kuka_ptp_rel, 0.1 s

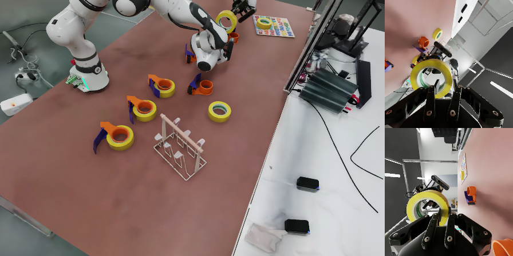R joints 12 45 21 -100 101 114 -58, 513 41 208, -7 100 1, 0 1 -100, 22. L joints -3 27 -21 -117 -102 109 16, 534 76 295, 3 -100 0, 64 2 76, 44. Camera 851 -1134 873, -22 55 -80, 89 45 6

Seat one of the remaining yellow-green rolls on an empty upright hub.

R: PTP_REL {A1 0.00, A2 -0.06, A3 0.02, A4 -0.08, A5 0.02, A6 0.01, A7 -0.02}
R: GRIP(0.4)
L: PTP_REL {A1 -0.02, A2 0.04, A3 0.06, A4 0.05, A5 0.09, A6 -0.01, A7 -0.12}
L: GRIP(51.9)
